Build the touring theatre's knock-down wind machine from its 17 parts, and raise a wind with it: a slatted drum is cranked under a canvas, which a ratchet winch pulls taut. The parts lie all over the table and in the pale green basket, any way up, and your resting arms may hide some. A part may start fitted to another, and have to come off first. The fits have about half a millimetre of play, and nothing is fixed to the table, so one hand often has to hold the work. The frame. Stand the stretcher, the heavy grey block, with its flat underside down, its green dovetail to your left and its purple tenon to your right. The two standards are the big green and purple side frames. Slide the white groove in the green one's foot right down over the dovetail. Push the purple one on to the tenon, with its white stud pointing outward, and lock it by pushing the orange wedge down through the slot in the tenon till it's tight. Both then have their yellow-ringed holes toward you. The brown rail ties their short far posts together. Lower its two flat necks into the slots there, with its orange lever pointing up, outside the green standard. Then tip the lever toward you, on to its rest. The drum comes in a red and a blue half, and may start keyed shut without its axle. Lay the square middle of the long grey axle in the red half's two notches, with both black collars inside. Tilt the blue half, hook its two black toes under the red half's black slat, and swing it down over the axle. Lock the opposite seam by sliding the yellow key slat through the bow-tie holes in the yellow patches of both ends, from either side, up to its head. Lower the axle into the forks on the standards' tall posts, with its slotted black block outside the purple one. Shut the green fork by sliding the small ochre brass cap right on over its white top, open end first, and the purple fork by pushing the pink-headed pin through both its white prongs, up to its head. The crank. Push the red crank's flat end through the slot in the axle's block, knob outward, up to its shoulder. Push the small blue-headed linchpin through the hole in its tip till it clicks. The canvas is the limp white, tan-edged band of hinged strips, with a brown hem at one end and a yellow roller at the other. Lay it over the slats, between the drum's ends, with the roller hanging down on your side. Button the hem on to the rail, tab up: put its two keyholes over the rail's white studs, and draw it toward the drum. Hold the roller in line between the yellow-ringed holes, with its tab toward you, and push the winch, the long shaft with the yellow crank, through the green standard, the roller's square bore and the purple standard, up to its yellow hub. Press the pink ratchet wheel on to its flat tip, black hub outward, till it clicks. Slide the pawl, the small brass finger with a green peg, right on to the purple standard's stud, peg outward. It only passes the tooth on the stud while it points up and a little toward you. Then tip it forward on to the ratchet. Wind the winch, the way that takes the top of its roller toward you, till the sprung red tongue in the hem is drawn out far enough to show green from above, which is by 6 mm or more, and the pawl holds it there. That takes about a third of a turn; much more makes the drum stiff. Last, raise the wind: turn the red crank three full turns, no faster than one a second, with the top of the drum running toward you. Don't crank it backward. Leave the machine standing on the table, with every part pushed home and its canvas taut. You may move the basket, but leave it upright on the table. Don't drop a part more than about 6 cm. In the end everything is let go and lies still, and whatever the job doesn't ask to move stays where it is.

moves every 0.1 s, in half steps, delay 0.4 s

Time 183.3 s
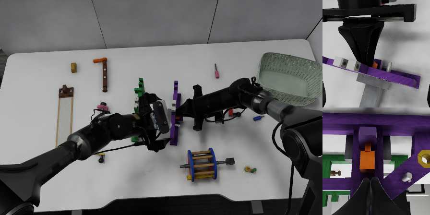C564 R511700339425566505493499400000 L502683327556574539517535408099

hold
hold
hold
hold
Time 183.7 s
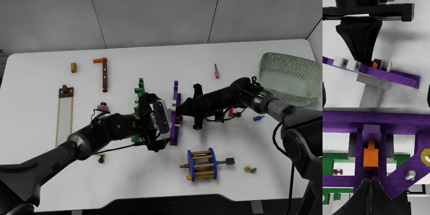C564 R511700340425566506492500400000 L502683327556574539517535408099

R502506499
R502512499
R503514497
R502518496
R505528490
R508536485495498494500
R513548481492498491500
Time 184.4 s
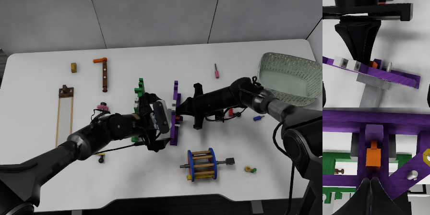C564 R511700340425566507492501400000 L502683327556574539517535408099

R514552480491498489500
R513550478491498489500
R515550477491496489500
R518556474490496488500
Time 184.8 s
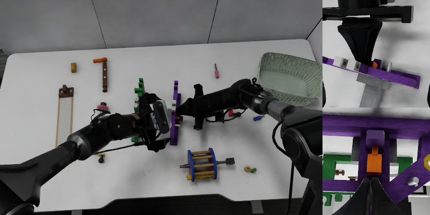C564 R512702340425566507492502400000 L502683327556574539517535408099

R519560473490496488500
R521564472488496486500
R519564470488496486500
R522570468487496485500
R524574466486496483500
R525578465486496483500
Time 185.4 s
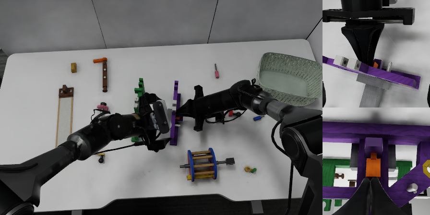C564 R512703340426567507492502400000 L502683327556574539517535408099

R524576466486496483500
R524574466486496483500
R524574466486496483500
R524574466486496483500
R522574468487496485500
R524574466487496485500
R524574466486496483500
R524574466486496483500
R524574466486496483500
R522574468486496483500
R522574468486496483500
R524574466486496483500
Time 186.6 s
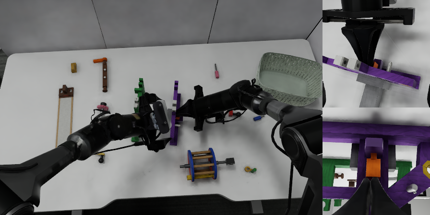C564 R512703340426567507492502400000 L502683327556574539517535408099

R515516484495498494500 L493462519492488494460
R508460503503502503500 L484426540485476486460
R524450498501500502500 L470432560477462488472
R538442491503498500500 L456460569472454495491
R535446483513488500500 L445502574470444502500
R532454475523480496500 L437534578467440507500
R519466470539468493500 L427548581468434509500
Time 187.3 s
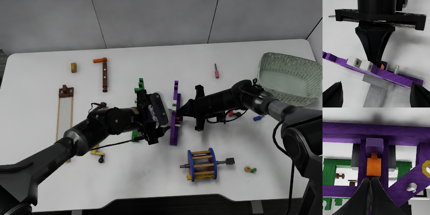C564 R514700341426567509491504400000 L500676333555573540529528409058

R509472468550458491500 L417546585471430509500
R505476466559454489500 L408540587479426510500
R505476469562456489500 L401534588484424512500
R505476472563458488540 L396530584491422511500
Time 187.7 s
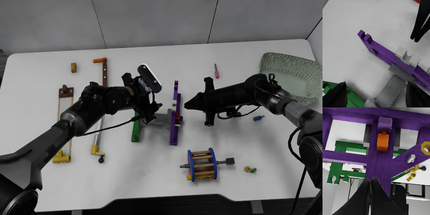C564 R519690340425565513498517401000 L491677345540581543558515420056

R505476475563458488540 L392528583495420510500
R506476476565458486540 L390540581499422508500
R506478474564458485540 L392552577502424509500
R506480474565460484540 L394578573505430509500
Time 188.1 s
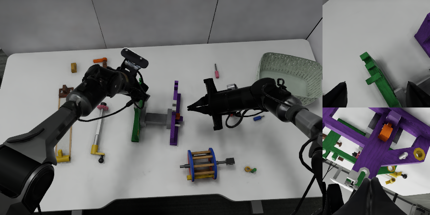C564 R520685336425565516520545413006 L477682357519586547583511445056

R505480472564460482538 L397598567506434510500
R505482472565460481521 L430572544504456507500
R506482471564460479507 L464536526504478505500
R506484471565462478500 L488506513503494503500
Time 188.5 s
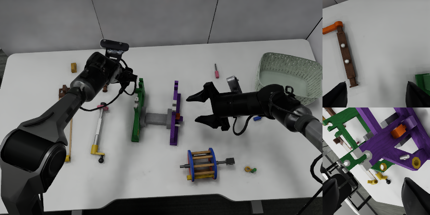C564 R522680332425562523544572446079 L458690371491587549598515490056

R506486471564462476500 L497494508
R508488469564462476500 L497498505
R508488469563462475500 L497500505
R508490469564462474500 L498500504
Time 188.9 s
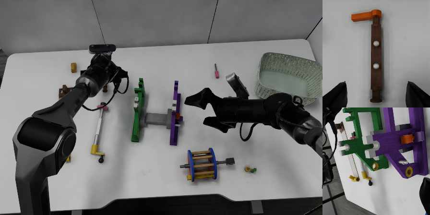C564 R523676329426561529558579481099 L449700375480586547598518509056

R509490471563462472500
R511492470563464469500
R511494470563464469500
R511496470563464469500
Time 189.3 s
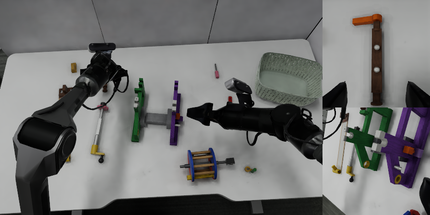C564 R525673325427558536567571523099 L449699376479585548598518509056

R511496470562466468500
R512498468562466465500
R512500468562466465500
R507504478540476476500
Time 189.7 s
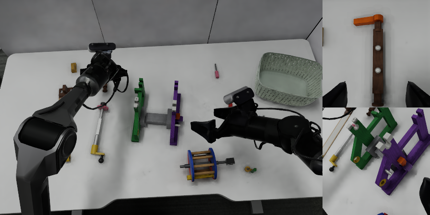C564 R528671321428555542568544558099 L449700376479585548598519510056

R501504486521488487500
R499504493505496496500
R498506494
R496506493
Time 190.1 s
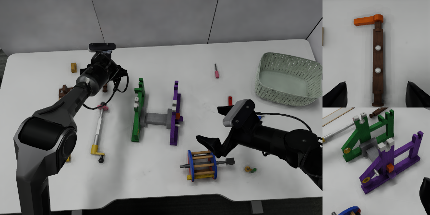C564 R530670317430553548560508580099 L449700376479585548598519510056

R496506493
R498506494
R499504496
hold
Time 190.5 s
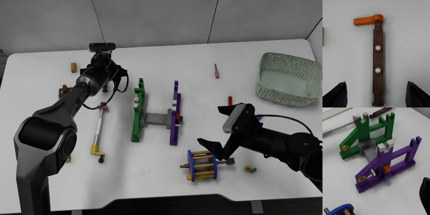C564 R531670316430552549558501582099 L449700376479585548598519510056

hold
hold
hold
L495520512500500500476
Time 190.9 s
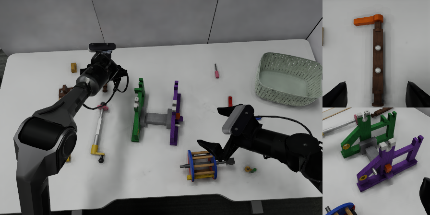C564 R530670315430553548557501582099 L449700376479585548598519510056

L491540523500500500476
L486552533500500500489
L485552534
L484534527
L485526526
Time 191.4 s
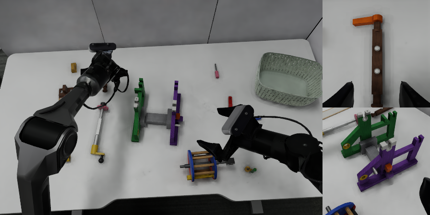C564 R530670315430553548557501582099 L449701377479585547598519509038

L487522525
L488520523
L487518519
L487514519
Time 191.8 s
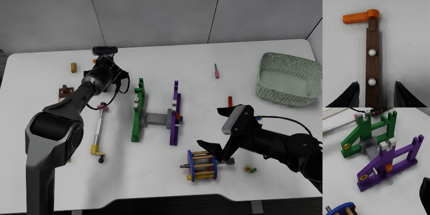C564 R530670315430553548557501582099 L448710380478586546598520509032

L489512518
L489510515
L489510515
L489510515
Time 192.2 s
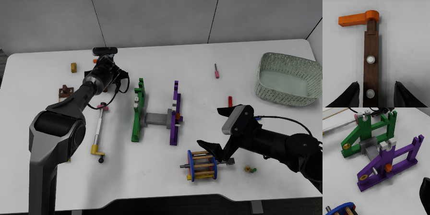C564 R530670315430553548557501582099 L447714383478586546598519510032

L490508513
L491504511
L492500509
L491498508
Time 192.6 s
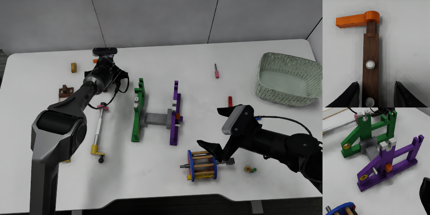C564 R530670315430553548557501582099 L447716384478586546598519510032

L492498507
L492498507
L494498505
L497498503503502500468
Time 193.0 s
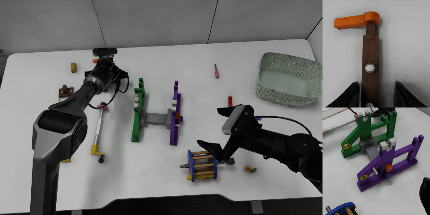C564 R530670315430553548557501582099 L447717385478586547598519510032

L498500501503502500468
L500500500500500500484
L500500497500500500485
L499500496500500500485
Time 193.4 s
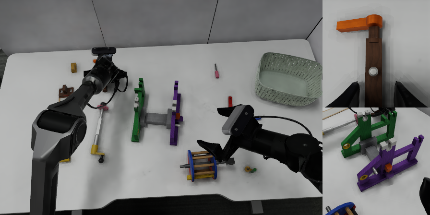C564 R530670315430553548557501582099 L446717386479585548598519509017

L499500496500500500485
hold
hold
hold
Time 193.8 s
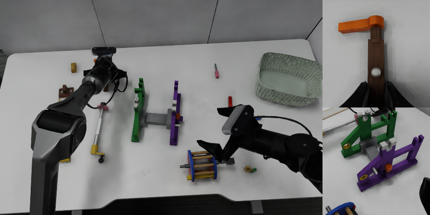C564 R530670315430553548557501582099 L446717386479585549598519508016

hold
hold
hold
R488482489514482488460 L502472499
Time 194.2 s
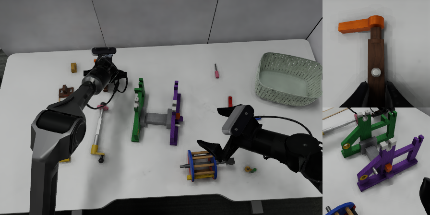C564 R530670315430553548557501582099 L446717386479585549598519508016

R478464477526464478460 L505446496500498497490
R478456471535452464460 L521412482498490483490
R482458473539448459475 L539386469501482467490
R490482479535452454488 L557382456499474453490
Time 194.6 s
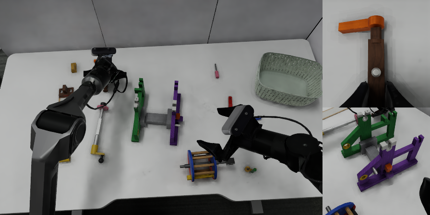C564 R530670315430553548557501582092 L446717386479585548598519508016

R494504484532454451500 L571390447497472444490
R499520493532454449500 L585418440489470438490
R503528500531456447500 L594440438486470435490
R504530507532456446500 L600452435482470433490
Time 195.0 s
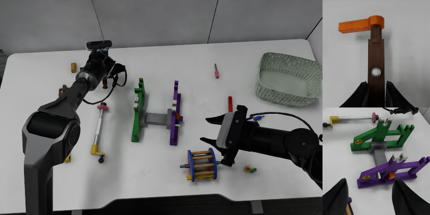C564 R527665310429559537526472593041 L448701382486587547598506518016

R506526513535456446500 L601452437481470432490
R507520520537456447500 L603444438480470430490
R507516526537456447500 L602436441480470430490
R506510532539456448500 L601426442478472432490
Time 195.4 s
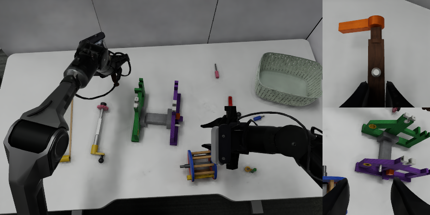C564 R527668307439573531490455589041 L461690372508591541590476537016

R504506536541456449500 L601420442478474432490
R502498543542456451500 L598414442475476431490
R499492545542456451500 L595408442473476431490
R495484549545458451500 L589400444473478431490
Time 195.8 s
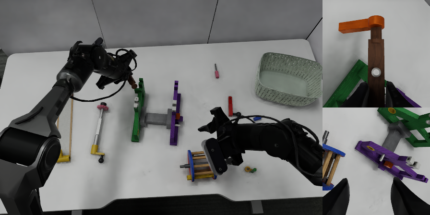C564 R528672309454583531453447571041 L476682362534587534566452557016

R491478550546458452500 L584394444471478430490
R485470553547458454500 L579400445468480432490
R480464554549458453500 L576408448465482432490
R472460556550460454500 L572440452461484436490
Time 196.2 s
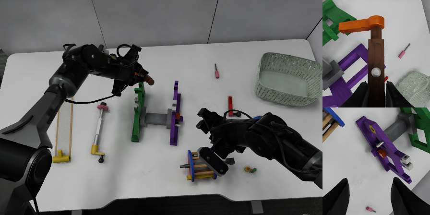C564 R529672314466586539427450546041 L488671355556577531539442572016

R466458556550460454500 L567468453456484440490
R456472556550460454500 L548482470470490459490
R449484554547458454500 L528484487486494478490
R435502550545456454500 L514480498499498490490
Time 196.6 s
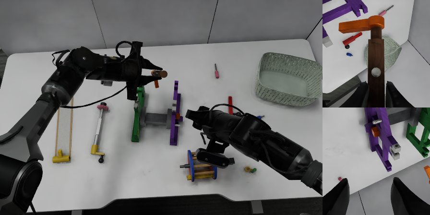C564 R527667322477582553407465514041 L500658347576558528508448585016

R423512545544452457500 L510482499502498493490
R440508531531464471500 L510482499503500495490
R463500518518480487500 L510484499503500495490
R481496508507492499500 L509486498
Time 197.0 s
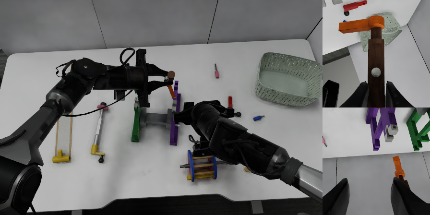C564 R521664330484572568401491486041 L506656342585547524493463593016

R487496506 L506490500
R487500506 L503492500
R488500505 L501496502
R491500505
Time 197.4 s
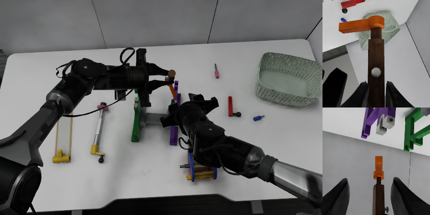C564 R514666334483564575406512468041 L507655342586545525492464593016

R494498502
R497498503
R498496501
hold
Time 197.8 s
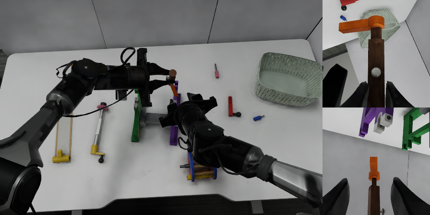C564 R513666334481563575406511467041 L507655342586544525492463593016

hold
hold
hold
R497514521502500499483
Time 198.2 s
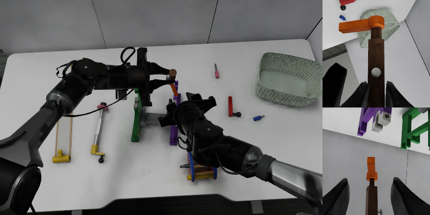C564 R512666335481563575406511467041 L507654342586544526492463592016

R494524536502500499483
R495524534500500500493
R496522532
R495518531
R495516528
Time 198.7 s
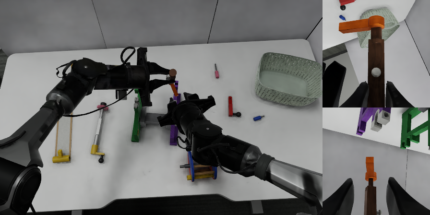C564 R511668337480562576406511467024 L507654342586544526492463592016

R497516524
R499514520
R499512520
R500508516
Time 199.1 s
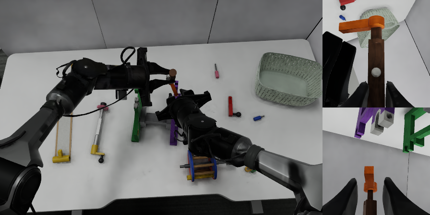C564 R510671341480563575406511467024 L507654342586544526492463592016

R500508516
R500508516
R500506513
R501504507
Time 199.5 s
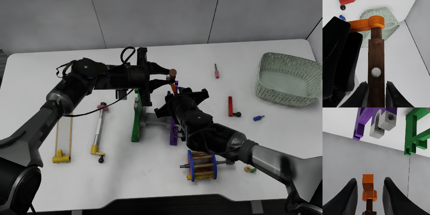C564 R509674344480563575406511466024 L507654342586544526492463592016

R504502505
R503500503
R503500503
R504500502
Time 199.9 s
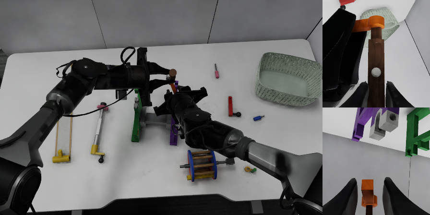C564 R509675346480563575406511466024 L507654342586544526492463592016

R504500502
R501500502502502499476
R501500502502500499476
R500500500500500500490
R499502498500500500492
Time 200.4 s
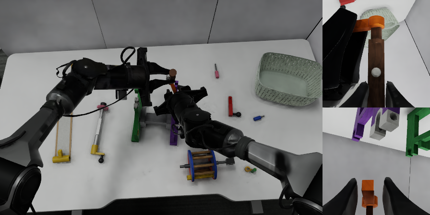C564 R509675346480563575406511467024 L507654342586544526492463592016

R500500497500500500492
R500500497500500500492
hold
R500500494
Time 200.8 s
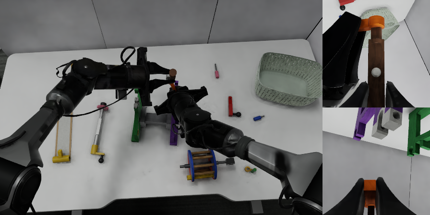C564 R509675347481562576406511467010 L507654342586544526492462592016

R499500496
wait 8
L500500500500500500514
L500500500500500500512
L500500500500500500508
R504500502
R505500503
R505498503
R505498503 L478490493
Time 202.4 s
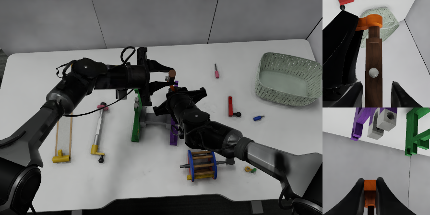C564 R508675346480562576406510467010 L507654342586544526492462592026

R504498502 L457480487
L441474480
R503498503 L429474479
L450486485
L472498489
L480506483516510518540
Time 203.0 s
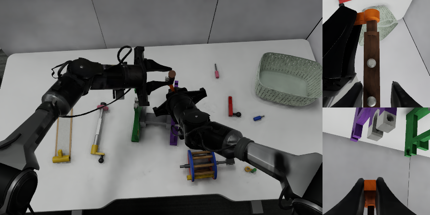C564 R509675346480562576406511466010 L504651341586543526491462592026

L478506471534516534540
L468504466549520545540
L467504468556522550539
R505496512490520516492 L465518475556522550525
